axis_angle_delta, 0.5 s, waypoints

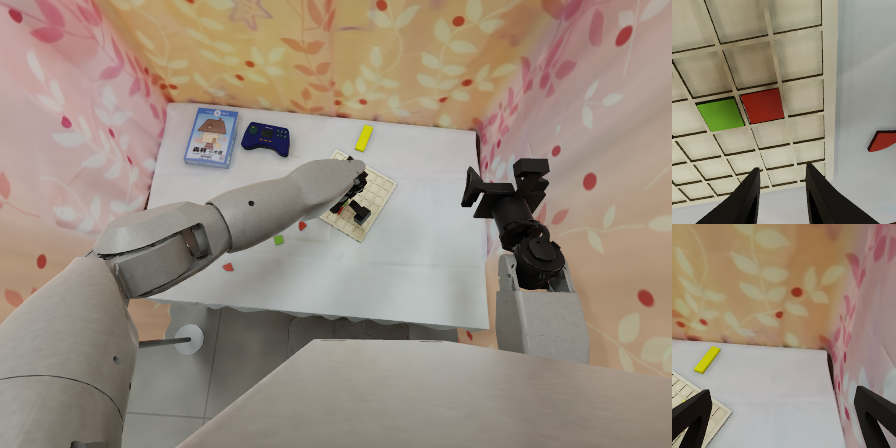R 442 -248 351, 92 -1 -38, -1 -100 0, 89. L 489 75 56, 7 23 -97, -76 64 9, 28. Base. Head 0 74. Camera 159 59 942, 28 0 -96, 1 -100 0

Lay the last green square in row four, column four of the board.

right position: 0.0 0.0 0.0; gripper: 8.9
left position: -11.3 13.8 -1.3; rotation: -0.31 0.22 -0.93 33.3; gripper: 4.1
base: 0.0 0.0 0.0
head: 0.0 -0.1
